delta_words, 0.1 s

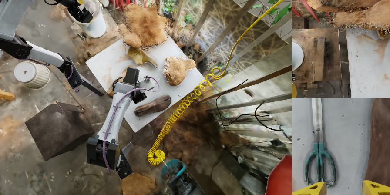R -31 791 175, 30 95 14, 53 -5 -85, 33. L -280 591 528, 40 87 27, 55 1 -83, 94. Camera 912, 0 98 19, 100 0 0

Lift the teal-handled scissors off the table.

R left 7 down 11 away 20 tipright 1 close 1
